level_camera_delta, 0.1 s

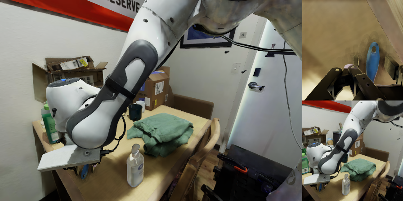R -227 405 332, -3 99 10, -96 0 -27, 45. Camera 424, 2 33 94, 100 -5 0

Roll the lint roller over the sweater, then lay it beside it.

R500500500500500500460
